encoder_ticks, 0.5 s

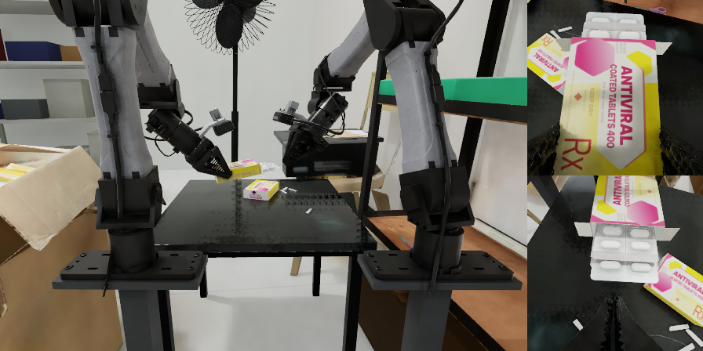R joints 15 112 85 -66 -43 -96, 314 -26 122, -21 65 -73, 95 32 2, 5. L joints 4 85 47 -38 46 69, 278 128 106, 21 -71 -68, -95 -30 2, 71. Camera -423 26 280, 97 1 -26, 1 -100 -1
2217,3324,3020,1297,1561,955,5,2095,3010,2581,1613,2570,2836,71

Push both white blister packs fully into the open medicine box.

2261,3322,3015,1309,1615,1016,3,2095,3010,2581,1613,2570,2836,66
